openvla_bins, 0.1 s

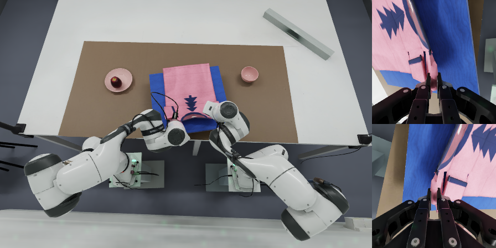R 171 -44 1073, 0 4 100, -37 -93 3, 12. L -72 -11 1056, -10 -18 98, -17 97 16, 12. Camera 1179, 0 -33 -94

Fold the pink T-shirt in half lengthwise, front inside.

128 129 129 128 128 128 1 128 130 129 128 127 128 0
